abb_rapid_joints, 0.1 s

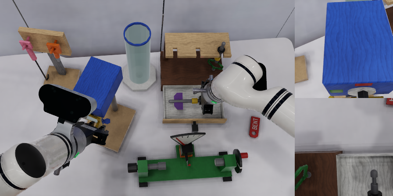R joints 61 99 58 53 52 -69 -45, 468 -156 77, 27 1 -96, -96 7 -26, 10. L joints -107 -56 26 -121 -22 24 54, 369 130 211, 45 -22 -86, -44 -90 0, 21. Camera 133 33 914, 39 -4 -92, -9 -100 0
T_ROB_R: MoveAbsJ [60.6,99.2,57.5,53.1,51.8,-69.4,-44.6], vmax, fine, tool0;
T_ROB_R: g_MoveTo 9.5;
T_ROB_L: MoveAbsJ [-106.9,-56.5,25.9,-121.4,-21.9,23.9,54.3], vmax, fine, tool0;
T_ROB_L: g_MoveTo 20.7;

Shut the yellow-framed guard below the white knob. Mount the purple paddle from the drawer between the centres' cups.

T_ROB_R: MoveAbsJ [60.2,95.5,57.8,64.0,52.3,-77.6,-38.7], vmax, fine, tool0;
T_ROB_R: g_MoveTo 0.0;
T_ROB_L: MoveAbsJ [-110.5,-52.1,27.7,-125.5,-23.3,22.7,55.0], vmax, fine, tool0;
T_ROB_L: g_MoveTo 21.9;
